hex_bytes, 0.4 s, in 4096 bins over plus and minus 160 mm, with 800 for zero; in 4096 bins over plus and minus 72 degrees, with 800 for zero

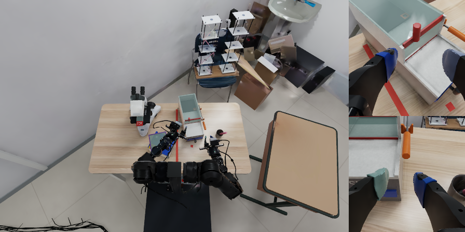R 211 1192 466, -17 28 94, 98 0 18, 28. L 34 1120 527, 55 34 76, 81 0 -59, 50. Camera 1354, -2 88 47, 100 2 0

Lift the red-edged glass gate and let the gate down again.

7F97FF7FF80A7FD803B6D8008008007FE8018087F8
